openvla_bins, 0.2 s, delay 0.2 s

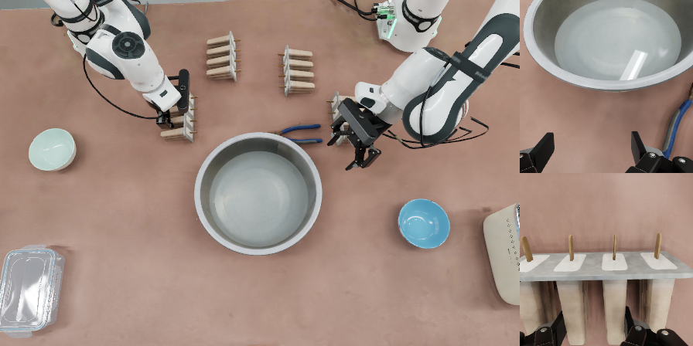R -281 -178 1136, 4 32 95, 3 95 -32, 61. L 216 -44 993, -47 58 66, -49 -80 36, 84. Camera 1042, -3 -32 -95

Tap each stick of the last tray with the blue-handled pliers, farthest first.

128 129 129 128 128 128 60 122 105 146 136 139 148 240
